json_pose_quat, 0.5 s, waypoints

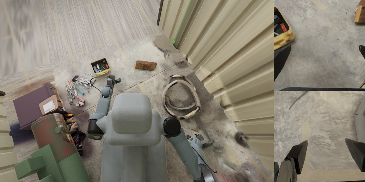R -91 -546 111, 9 -22 -97, -83 -56 6, 63. L 536 220 215, 79 -11 -60, -15 -99 -2, 101. Camera -47 -21 1514, 31 1 -95, 2 -100 0
{"right": {"position": [-0.091, -0.546, 0.111], "rotation": [0.080, 0.877, -0.465, 0.091], "gripper": 0.063}, "left": {"position": [0.536, 0.220, 0.215], "rotation": [0.027, 0.893, -0.071, 0.444], "gripper": 0.101}}

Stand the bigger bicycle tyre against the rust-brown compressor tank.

{"right": {"position": [0.023, -0.495, 0.110], "rotation": [0.082, 0.890, -0.423, 0.150], "gripper": 0.064}}
